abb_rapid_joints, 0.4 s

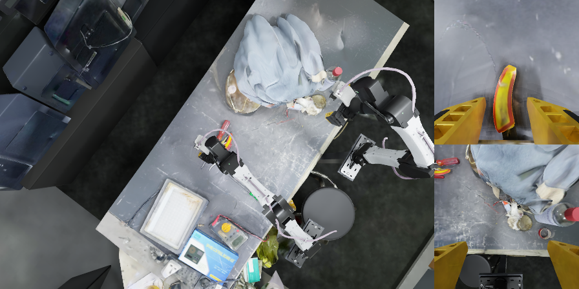R joints -14 78 98 -84 -6 -10, 278 -278 298, 44 1 -90, -2 -100 -2, 94. L joints -14 148 125 -34 -11 -11, 610 109 19, 57 7 -82, 2 -100 -7, 49. Camera 528 134 1356, 3 -5 -100, -85 -53 0
T_ROB_R: MoveAbsJ [-13.7,78.3,98.0,-84.1,-6.2,-10.5], vmax, fine, tool0;
T_ROB_R: g_MoveTo 94.0;
T_ROB_L: MoveAbsJ [-14.1,147.7,124.9,-34.3,-11.3,-10.9], vmax, fine, tool0;
T_ROB_L: g_MoveTo 48.8;

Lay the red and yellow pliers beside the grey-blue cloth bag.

T_ROB_L: MoveAbsJ [-14.0,147.9,125.0,-33.6,-11.6,-10.7], vmax, fine, tool0;
T_ROB_L: g_MoveTo 49.8;
